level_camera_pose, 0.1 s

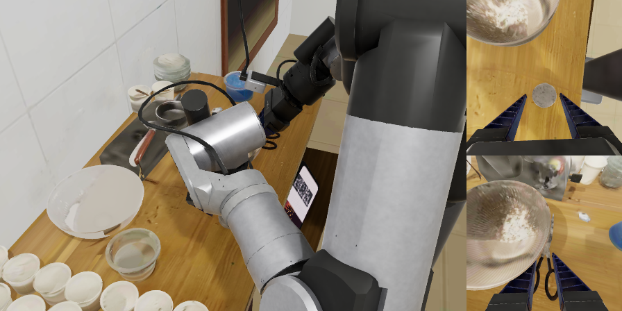R 42 625 804, -66 75 5, 8 0 100, 33. L -3 622 555, 9 91 42, 98 0 -21, 73. Camera 636, 0 65 76, 100 0 0
R510656451434575505508500600033 L499655389509591542598500479073

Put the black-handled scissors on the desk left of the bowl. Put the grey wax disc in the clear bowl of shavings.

R510656451434575505508500600029 L499655389509591542598500479068
